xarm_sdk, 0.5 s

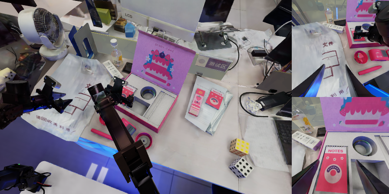R 499 81 95, 82 -15 -55, -19 -98 -2, 86. L 346 294 170, 72 -26 -64, -34 -94 0, 47. Camera 119 -162 756, 50 16 -85, 31 -95 0
right.set_servo_cartesian([498.7, 80.9, 95.0, -178.3, -56.9, -12.6])
right.set_gripper_position(833)
left.set_servo_cartesian([346.4, 294.1, 170.3, 179.6, -50.0, -19.4])
left.set_gripper_position(458)

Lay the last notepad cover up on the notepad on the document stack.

right.set_servo_cartesian([496.7, 82.2, 94.1, -180.2, -57.3, -11.5])
right.set_gripper_position(842)
left.set_servo_cartesian([346.4, 294.1, 170.2, 179.6, -50.0, -19.5])
left.set_gripper_position(461)
